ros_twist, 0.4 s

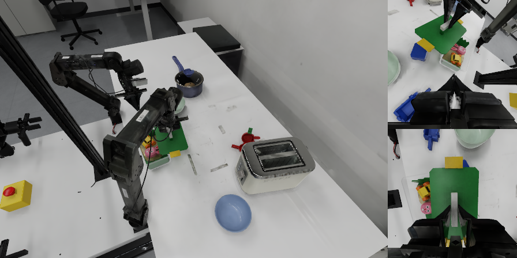R 229 -29 126, 3 24 -97, 99 -11 0, 14. L 129 142 145, 5 -71 -70, -83 -42 36, 0. Camera 123 -568 798, 24 58 -78, 92 -39 0

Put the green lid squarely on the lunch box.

right_twist: {linear: {x: -0.111, y: 0.007, z: 0.000}, angular: {x: -0.01, y: -0.01, z: 0.19}}
right_gripper: {position: 0.000}
left_twist: {linear: {x: 0.001, y: -0.001, z: 0.000}, angular: {x: 0.00, y: 0.00, z: -0.01}}
left_gripper: {position: 0.000}
